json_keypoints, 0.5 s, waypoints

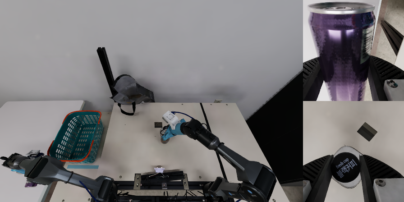R 284 -34 338, 41 36 -84, 66 -75 0, 37. L 99 790 99, -3 20 -98, 9 -97 -20, 56. Camera -61 52 1014, 64 0 -77, 0 -100 0
{"right": {"points": [234.8, -77.9, 438.1, 265.2, -12.8, 337.8, 303.1, -56.0, 337.7]}, "left": {"points": [101.6, 766.0, 216.9, 102.0, 753.3, 91.7, 95.1, 827.4, 107.2]}}

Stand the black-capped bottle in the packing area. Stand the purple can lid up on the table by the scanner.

{"right": {"points": [231.8, -115.2, 443.6, 278.9, -68.8, 343.0, 290.6, -85.0, 343.0]}, "left": {"points": [88.4, 757.9, 260.2, 98.4, 774.2, 140.5, 95.6, 807.5, 149.8]}}
